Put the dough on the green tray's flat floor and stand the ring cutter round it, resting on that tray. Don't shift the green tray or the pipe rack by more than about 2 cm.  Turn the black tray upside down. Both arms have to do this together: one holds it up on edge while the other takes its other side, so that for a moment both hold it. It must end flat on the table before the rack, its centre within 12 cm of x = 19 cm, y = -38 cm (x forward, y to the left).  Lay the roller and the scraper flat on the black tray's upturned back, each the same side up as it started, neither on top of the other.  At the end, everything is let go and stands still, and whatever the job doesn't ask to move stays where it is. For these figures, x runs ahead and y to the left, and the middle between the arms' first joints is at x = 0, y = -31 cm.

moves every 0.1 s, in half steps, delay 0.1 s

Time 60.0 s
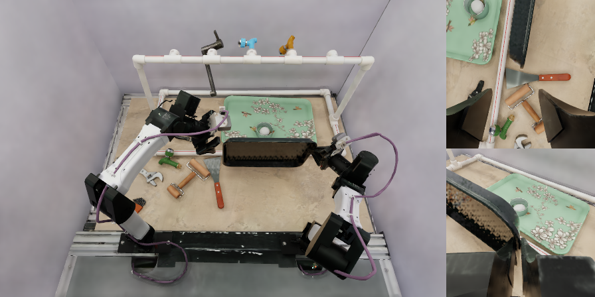C559 R578700369443509582582499557008 L490684366568571519516511402068

R505498503 L513500477491512500500
R505500503 L507502479491510500500
R505500503 L507500479491508500500
R503500502 L506500481492508498500
R503500502 L508500482492508498500
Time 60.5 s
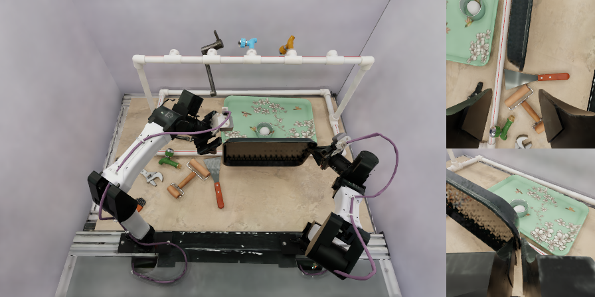C559 R578699369443508582582498557008 L491684366568572517513511401068

R503500502 L507500483494506499500
R503500502 L505500487496504500500
R503500502 L503500490
R503500502
hold
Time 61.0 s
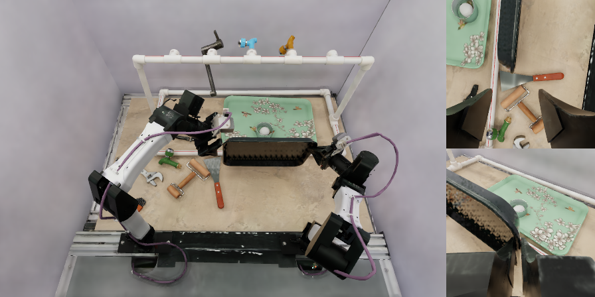C559 R579700370444508582582498557008 L492684363569572512510507401068

hold
hold
hold
hold
hold
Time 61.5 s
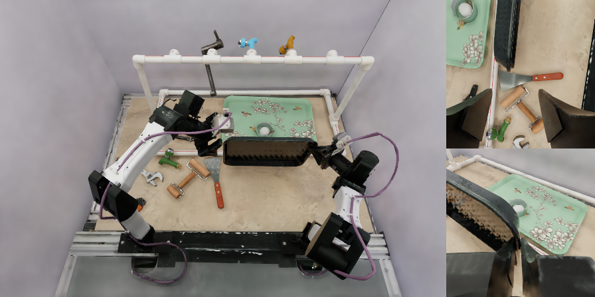C559 R579700370444509583583498556007 L492684363569572512510507401068

R500500509502492501494
R498502515501484503494
R498506520500476504494 L514512508500500500490
R496510519501472505494 L530524512500500500490
R492516509502476504494 L545538519500500500487
R487518502503482502494 L551546527500498500493
R488512498506486501494 L536540525500496500495
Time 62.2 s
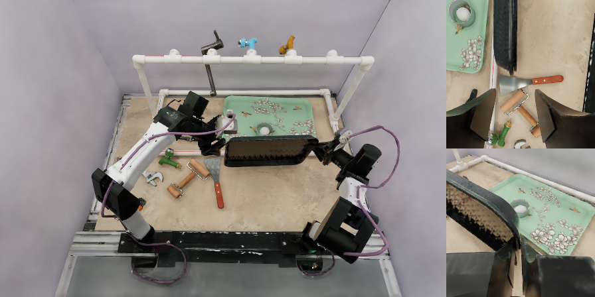C559 R580701374438509578578502562007 L496686363569571510508507401055

R489508496504488500494 L529538526502494501493
R489508496504490500494 L524536523502492501494
R488512493501490503494 L525536521501494503495
R488512493501492503494 L521540519498494503500
R488512493500492504494 L516538521498494503495
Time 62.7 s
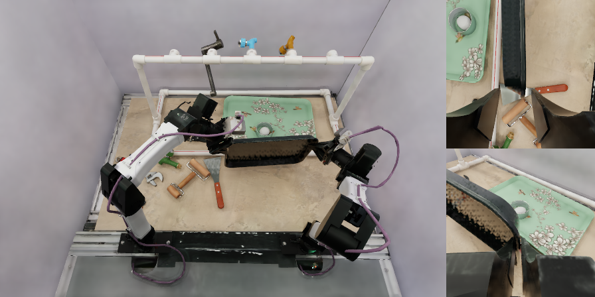C559 R580701374436507577577499564007 L502690366570570510507508401047

R488514493498494503494 L512532519501492503495
R491514492495496504494 L513528517501494503500
R491514492495496504494 L515528518501494503500
R491510492495496504494 L514530520501494503500
R491508495 L511528520501492503500
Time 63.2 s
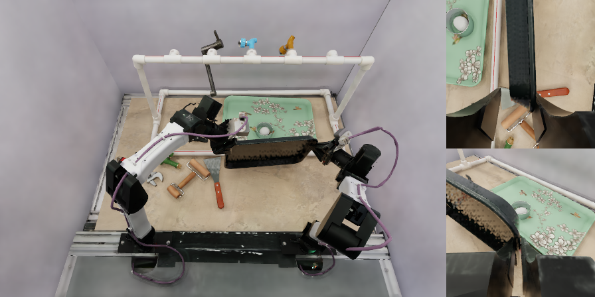C559 R580702374435507576576499565008 L505693366570571509507506400042

R493504496 L508520518503492502500
R495500497 L504516518503492502500
R498502496 L502516517503494502500
R498502496 L501516519503494502500
R497502498 L501516519503494502500
R497500498 L500516516502494501500
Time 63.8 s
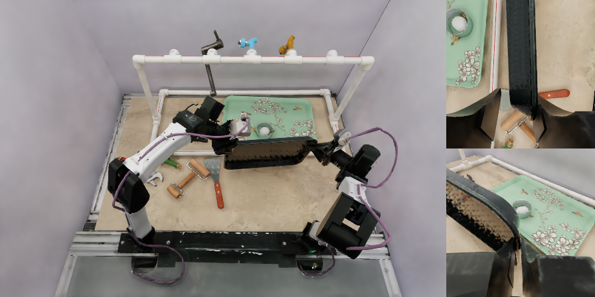C559 R579702374435507576576500565008 L506694367570571510507506400042

R497500498 L499516513502494501500
L499512511
R497498498 L498506508
R497496498 L497502505
R497496498
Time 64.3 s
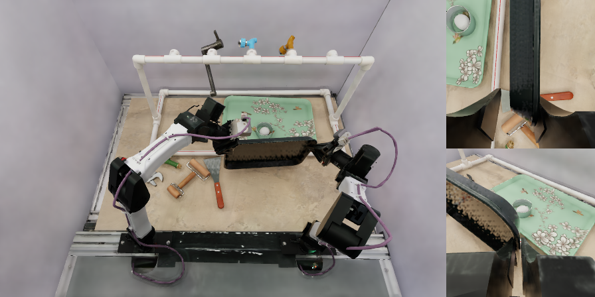C559 R579703374435507576576500565008 L507696368569571512510507401042

R498496499
R498496499
R498496499
R498496499
R498496499
R498496499
R498496499
R498496499
R498496499
R498496499
R498496499
R498496499
R498496499
R498496499
R498496499 L499498497500502500477
L498498499500502500477
L499498497500502500483
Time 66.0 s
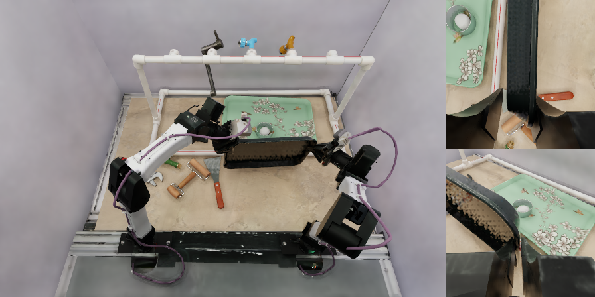C559 R579703374435508576576501565008 L507697368569571512510507401030

hold
hold
hold
L501498498499500502506
hold
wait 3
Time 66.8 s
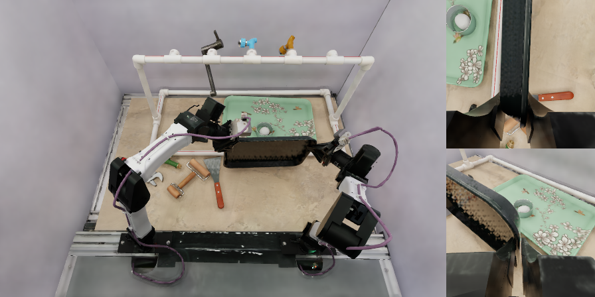C559 R579703373434507575575501566008 L506696368569571512510507401023

hold
hold
hold
R500500500503500499527
R500500500503500499527
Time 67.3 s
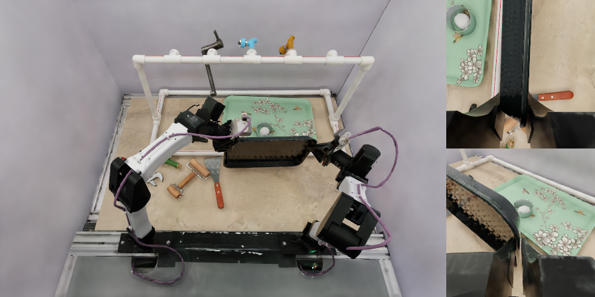C559 R579702373434507575575502566010 L506696368568572512510507401023

R502502504502504497523
R521510516499516493500 L503490499
R527514522498522492500 L501488498
R527514522498522492500 L501488498
R527514522498522492500 L504488498
